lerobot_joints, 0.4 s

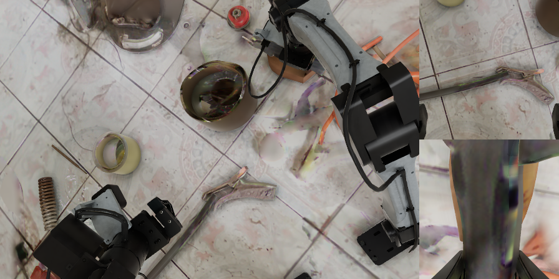R joints -10 123 105 -69 -2 -36, 422 -231 91, 6 3 -100, 45 -89 0, 38. L joints 12 78 97 -84 6 11, 276 208 310, 45 0 -90, 0 -100 1, 98. Camera 118 -82 868, 34 17 -92, -53 -77 -34
{"right_j1.pos": -9.9, "right_j2.pos": 122.8, "right_j3.pos": 104.7, "right_j4.pos": -68.9, "right_j5.pos": -2.2, "right_j6.pos": -36.1, "right_grip.pos": 39, "left_j1.pos": 12.2, "left_j2.pos": 77.6, "left_j3.pos": 97.3, "left_j4.pos": -83.9, "left_j5.pos": 5.8, "left_j6.pos": 10.7, "left_grip.pos": 100}

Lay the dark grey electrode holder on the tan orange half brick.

{"right_j1.pos": -9.7, "right_j2.pos": 123.2, "right_j3.pos": 104.9, "right_j4.pos": -68.2, "right_j5.pos": -3.1, "right_j6.pos": -35.5, "right_grip.pos": 0, "left_j1.pos": 12.2, "left_j2.pos": 77.6, "left_j3.pos": 97.3, "left_j4.pos": -83.9, "left_j5.pos": 5.8, "left_j6.pos": 10.7, "left_grip.pos": 100}
